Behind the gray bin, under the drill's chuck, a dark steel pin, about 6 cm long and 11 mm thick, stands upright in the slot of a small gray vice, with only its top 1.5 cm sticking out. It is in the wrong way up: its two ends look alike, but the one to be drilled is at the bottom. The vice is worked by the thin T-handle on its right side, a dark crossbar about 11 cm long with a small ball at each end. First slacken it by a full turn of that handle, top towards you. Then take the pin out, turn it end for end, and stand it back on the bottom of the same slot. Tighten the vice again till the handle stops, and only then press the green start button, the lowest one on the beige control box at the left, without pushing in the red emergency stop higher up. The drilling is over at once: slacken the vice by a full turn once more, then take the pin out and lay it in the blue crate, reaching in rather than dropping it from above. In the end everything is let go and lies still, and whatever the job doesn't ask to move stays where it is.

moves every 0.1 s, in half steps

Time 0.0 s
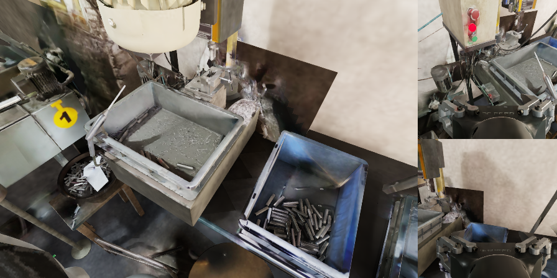C549 R569572239524528593597499475102e480591131 L364573397573559535544499410102e304558287

R495502517 L518500492500502497500
R490504534500496500500 L536500487503504494500
R483506546500492500494e512458487 L554500479502506491493
R485506546500494500494e510444482 L562500473502508491493
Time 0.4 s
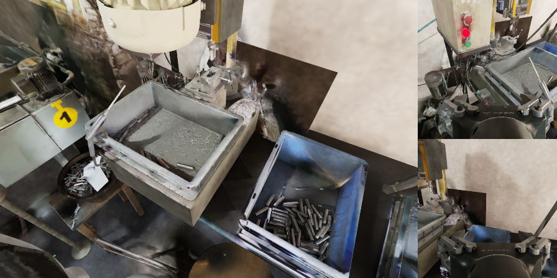C549 R567572245522527594597499477099e482588130 L372573395577555533541498409098e304560286

R483518555496494502491 L566502471502508491490
R478514566497490500494 L566502471504508490493e499506483
R475512572497488500492e542456492 L566502471504508490491e501502484
R478510572499490499495e544448493 L564506471501508493494
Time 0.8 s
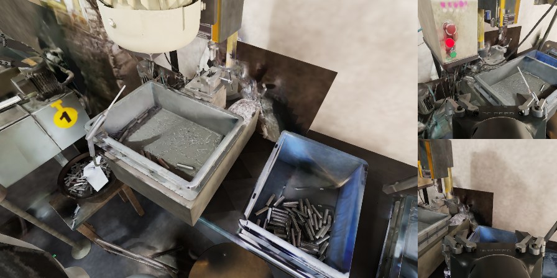C549 R564574258517529594598499482090e488581129 L385573389582549531536498407087e304563283

R477518571496492502492 L568502470502508491492
R474514571499490501494 L566500471504508490494
R474514571499490501492 L566502471504508490491
R477510571499490501495e561464510 L566500471504508490494e500500497
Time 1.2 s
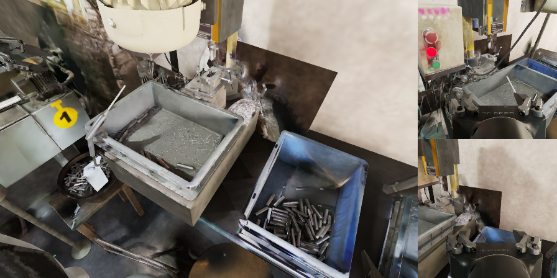C549 R561577272512530595599499488081e499576130 L399573384587541527531498405078e304566283

R475510572499490499492e566460514 L568500470502508491492e500496497
R477516571497490500494 L565506470501508493494
R474514571499490501492 L568504470502510491491
R477512571497490500495 L569500471504510490494
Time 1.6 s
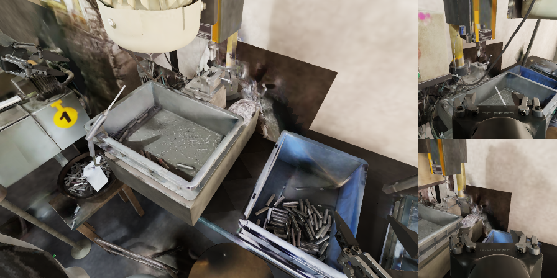C549 R557579286506531595600499494072e513570134 L412573379591535523526497403069e304567284

R475512569497490500492 L568500470504508490492
R478512569500492500494 L568500470504508490494e499498510
R481512569500492500492 L569500468504510490491e501496514
R479514568497490500495 L568504470502510491494
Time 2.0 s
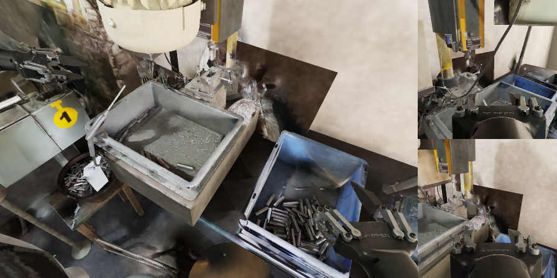C549 R552581300501531595600498500064e528567142 L425573374594528519521498402059e304568286

R482512567497492500492 L568502470502508491492
R484512569499492501494 L568500470502508491494
R481514569499492501492 L568502472502506491492
R484516569497492500495 L570502477502504491495
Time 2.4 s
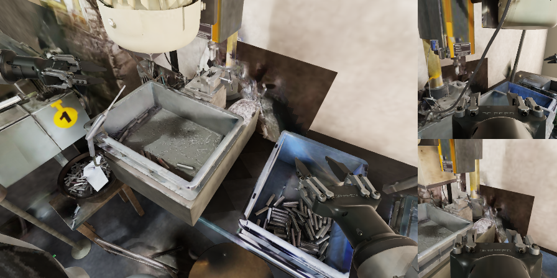C549 R548583314495532595600498506055e541563153 L439573370596521517517499402050e305568292

R481514569497492500492 L571504478502502491493
R484512569499492501494 L570504479502500491495
R484514569499492501492 L568506481501498493494
R487516569497492500495 L571508484501496496500
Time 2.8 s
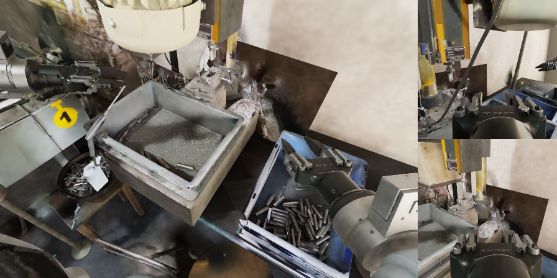C549 R544585328489533594599499512046e552559167 L453574368597516520520499402043e306568300

R484514569499492499492 L572508486501494496494
R487512569500492500494 L572508486501492496500
R485514567499492501492 L569510486501492496495
R487514569497494500495 L570508485500494494500
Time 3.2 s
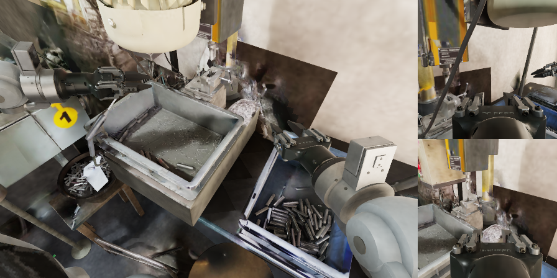C549 R541587342484534593598499518038e559557181 L467576367596512527527500404037e310566313

R485514570497494500492 L562510488498494496500
R484512569499492501494 L555512490500494497500
R487512569500492500492 L543510491
R485512570500492500495 L536508490500498500500
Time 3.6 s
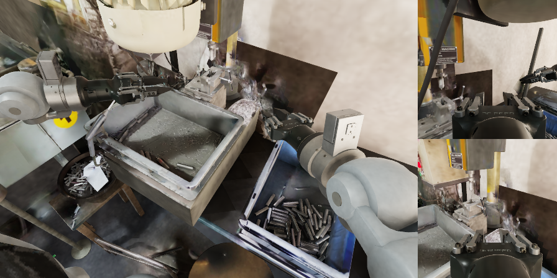C549 R537589356478534591597499524029e564555197 L477577366595510531531499405036e316563325

R485512570497492500493 L527504497501496499495
R485510570497494500495 L522504493500498497495
R488510570500494500492 L518506495
R485512570500492500494 L515506495
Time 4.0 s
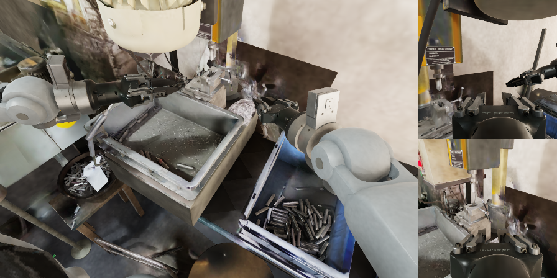C549 R533591370473535590596499529021e565555213 L482578365594509533533499406032e320562331

R488514570499492499492 L507504498
R487510572499494499494
R487510572500494500492
R485510570499492501495
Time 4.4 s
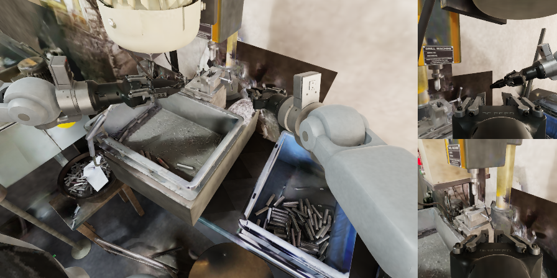C549 R529593384468536588594499535012e564555228 L482578365594509532533499405032e320562332

R489512566497494500495
R492508560499496499500
R492508544
R498506536500496500500e486490539
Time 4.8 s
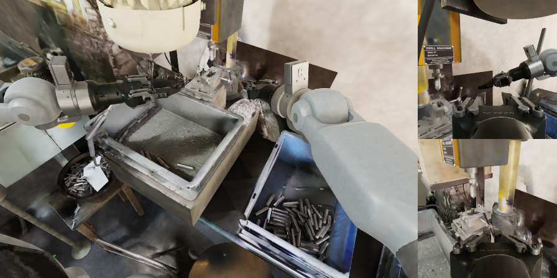C549 R526595394464537586592500538006e561556240 L482578365594509533533499406032e320562332

R496506531e486488536
R501504528
R499502516
R499502513500498500493
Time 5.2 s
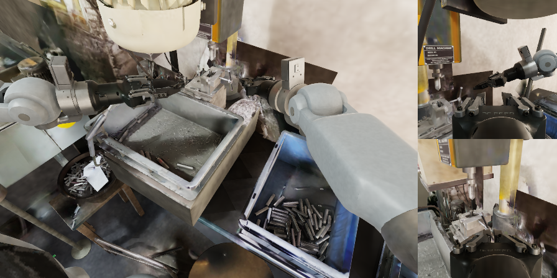C549 R526595399464537586592499539004e559555245 L482578365594509533533499406032e320562332

R498502514500498500493
R498504514
R498504511
R499504510500498500500
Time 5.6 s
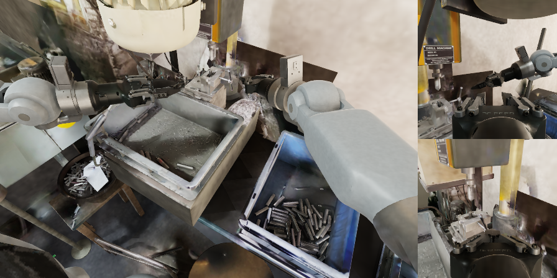C549 R525596401463537585592499540000e558555248 L482578365594509533533499406032e320562332

R498504509e492488515
R499504510e492488515
R500502508
R500500506
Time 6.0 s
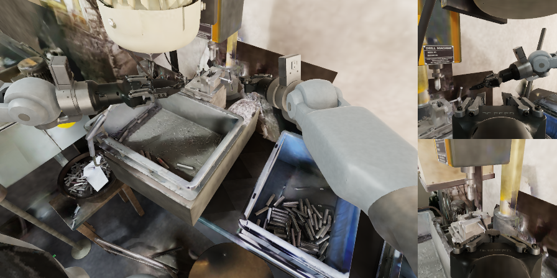C549 R525596403462537585591499541000e557553250 L482578365594509533533499406032e321562332

hold
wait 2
R494496516 L511506515500490500500
R486492530 L520512532499482501500
R478496542 L527518533499482501500
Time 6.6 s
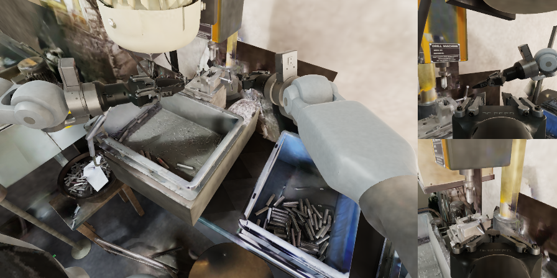C549 R523595407462537585591499541000e555553254 L485580370591509541541499409032e325561338

R478500548 L529518540499480501500
R481508542 L529522545497478503500
R483512536 L526520545497476503500
R485510502 L522522547497476503500
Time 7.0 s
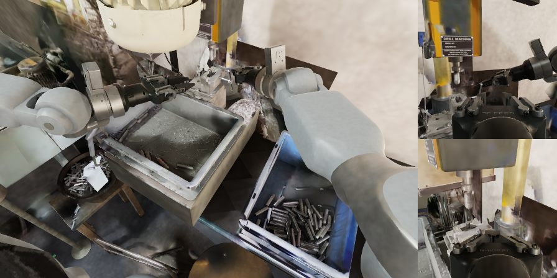C549 R519597414462537585591499541000e551555260 L490584380582512556556499417032e338559350

R477506471 L522522547497478503500
R475512459 L518524551496476504500
R470518459 L515522552495474506500e576482541
R468542463 L515522552495476506500e574480537
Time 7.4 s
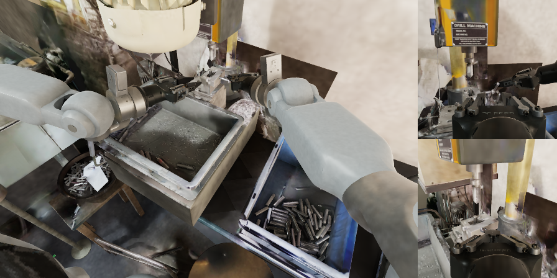C549 R516599408464536586592499539000e554555256 L494590389571517569570498429032e353557359

R470562470e505510491 L515518552496476507500
R484578488e495514512 L511518553495476506500
R494580503494496500500 L515514549496480504500
R514568526 L511518550496482504500
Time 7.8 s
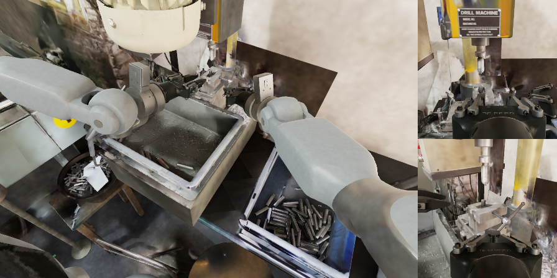C549 R513611407461536584591500542000e553558258 L496594399558523578580499440032e367555364

R533554541 L512516549494484503500
R544526553 L511514548494484503500
R545506557 L511514548496484502500
R544476553 L508514542496488502500e539486505
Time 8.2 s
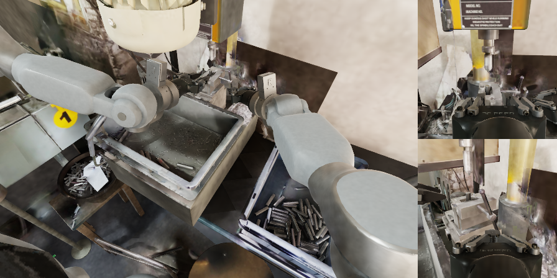C549 R518616417460538583590500543000e547563267 L499598408549527583586499449032e375555366

R544454547 L508512536497488503500e534482504
R531434531 L506502529499490501500
R518422516 L505504524499494501500
R497422492 L503502521499494501500
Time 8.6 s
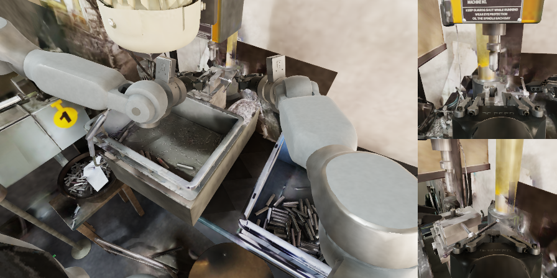C549 R524606421462538584591500541000e545559269 L500600414544529585589499454032e380553367

R479426476 L504504514
R461452457 L502500507
R452470446 Le507484498
R454490453 Le507482498
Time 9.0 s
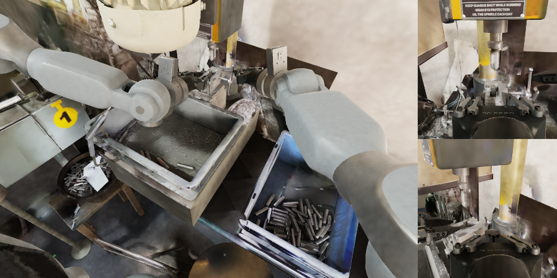C549 R520597413463537585592499540000e551553260 L500601415543530585589499455032e382552367

R460502464 L501494501
R480498466 L500498500
R495488458
R508486456
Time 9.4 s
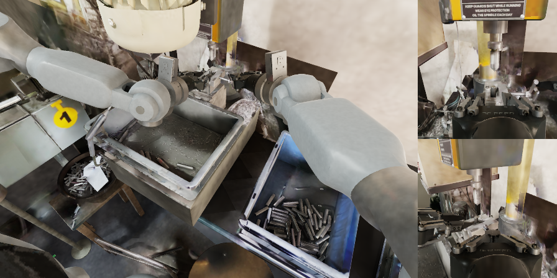C549 R518596406462537585591500541000e555551254 L500601415543530585589500455032e382551367

R513490458
R511494464
R508494473
R506498478
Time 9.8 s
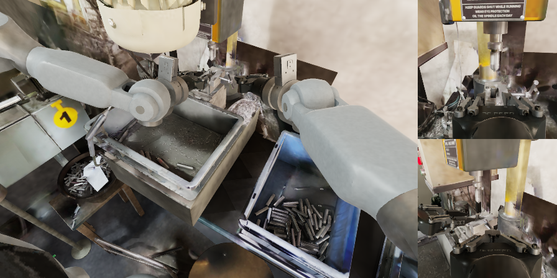C549 R521595400462537585591500541000e557550247 L500600415543529585589500455032e382551367

R505500483 Le506488500
R505498486 Le506486500
R504498487
R502498489
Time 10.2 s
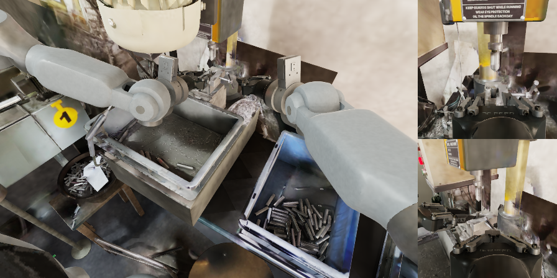C549 R522594397462537585591500541000e559549245 L500600415543529586590500456032e382549367

R502498489
R502498489
R502500489
R501500493
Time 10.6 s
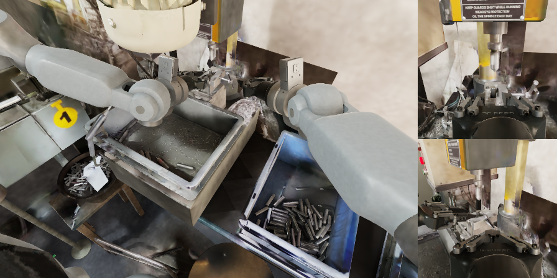C549 R523594395462537585591500541000e559549243 L500600415543529585589499455032e383549367

hold
hold
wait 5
R498498487507500493514 L508504512500498500494
R496496478516500485506 L516508528500500500494
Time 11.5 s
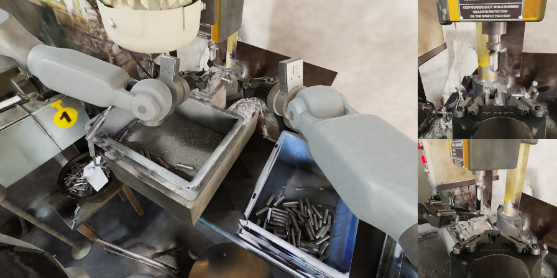C549 R523593394463535586591494541004e560549241 L502600416543529585589499455029e384549367

R494498468520500481506 L515512537500500500491
R491500462522500479500 L509514541499498501493
R489496458523498478506 L505512524499498501488
R488496460523498478505 L501504511500498500490
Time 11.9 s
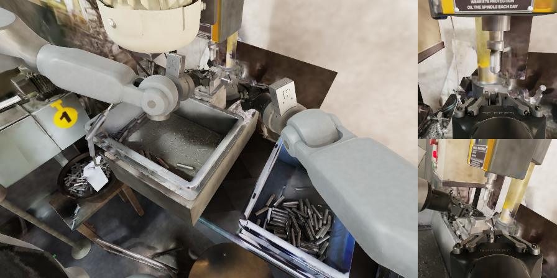C549 R522593386468526591588472538008e562549232 L504602421543530585589499455017e385550367

R491496462523500478507 L500502503500498500482
R489498461523500478505 L499502501500498500486
R491498459523500478508 L499502501500500500491
R492498461523500478506 L497502503500500500491
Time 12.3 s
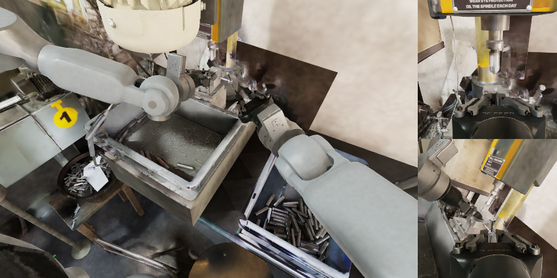C549 R521591379472514595581450531017e564550225 L504602421543530585590499456010e386550367

R492500461523498478507 L496488499506500497491
R492500461523498478505 L494474495512500492491
R495500461522500479507 L489470488521500489491
R492500461522500479506 L486472485526500486491
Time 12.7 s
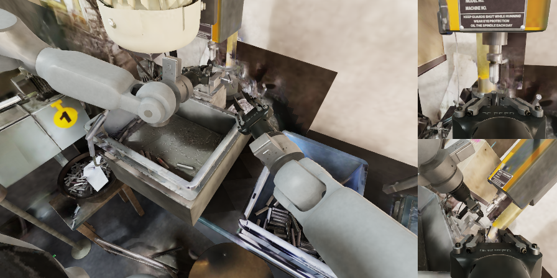C549 R520590371473502596569431521025e565552220 L503595420545515588589498455010e385551367

R493502466519500482507 L486476482522500488491
R494502471516500485500 L488472484518500489491
R496502483524504446500 L489466477512506492491
R500504494531508409500 L487474467507510498491
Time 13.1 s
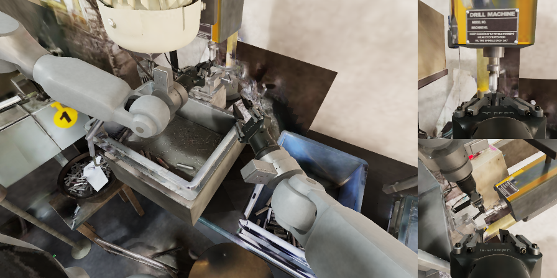C549 R520591366474495596542409507030e565553217 L501589415548502588588498452010e383551367

R499498501532508399500 L485472454503518500491
R499496501530508398500e498480509 L490476440499524501491
R497498500530506398500e496478510 L494480438493524499491
R500498500532506399500 L505480435489526498491
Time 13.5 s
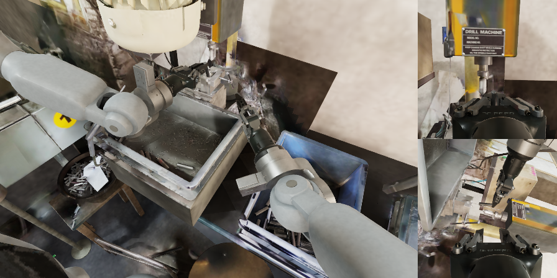C549 R520590367474492596465408483030e564547220 L500585404562504579579496438010e371549364

R501500501532508399500 L509480436487526494491
R500502503531508396500 L515480435485524492491
R497502500531508396500 L517484437484524494491
R497502500530508398500e494484513 L515478438485526492491
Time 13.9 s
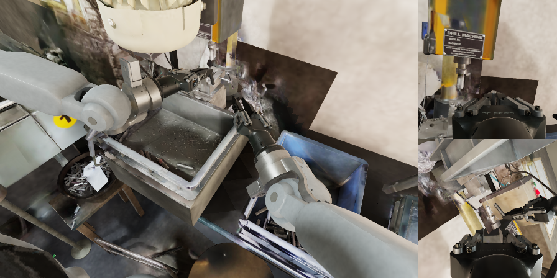C549 R521590367472490596411464471030e561538227 L504582390576509565565484426010e361549362

R489504501518504433500e510528482 L513480441485524492491
R494496500514504461500e513536479 L511484448487520494491
R492496500506502487500 L508486464491514495491
R484500499505502486500 L506490473493510496491
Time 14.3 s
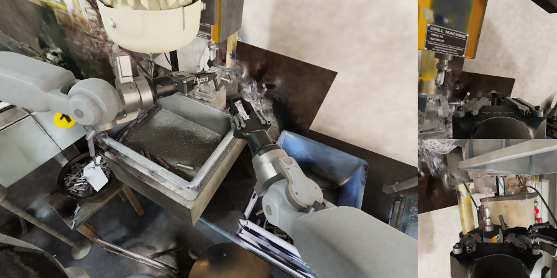C549 R520589367472490596405492471030e562541225 L506580380584511553554475420010e355550359

R480500498507502480500e503514497 L506490476493510496491
R479500500506500481500e505524491 L504490477496510496491e484512494
R492502500502500491500 L502494489497506497491
R490500499504500487500 L498500496
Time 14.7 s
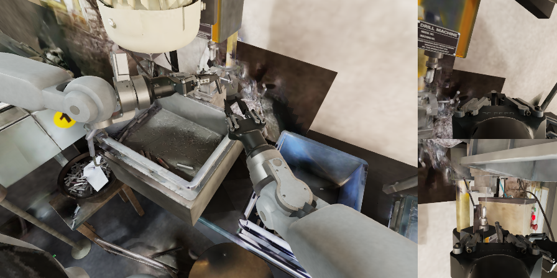C549 R517589367471490595404505472030e563544224 L508578376588511547548471417010e353551359

R487500499505502483500e505522491
R482500500505502483500e506532487
R489500498505502488500
R489500501504500490500
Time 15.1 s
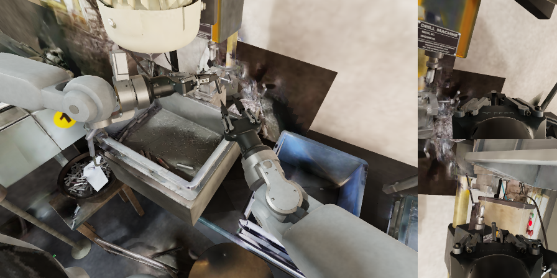C549 R514589367471490595405518473030e564547223 L507578376587511547548471417010e353551358

R489502501504500490500e505530488
R487502499504500487500e506538484
R493502499502502491500
R494498500
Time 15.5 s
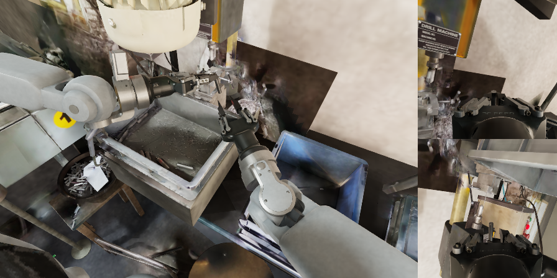C549 R512589366471490595407526474030e564551221 L507578376587511547548471417010e353552358

R496500502
hold
Re501510499
Re501510496
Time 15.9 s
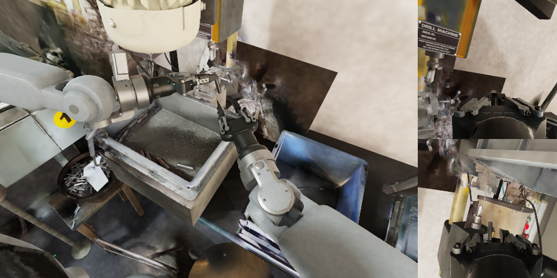C549 R512589367471490595407526474030e564552221 L507578376587511547548471417010e353552358

hold
hold
hold
R495502512
R494500524
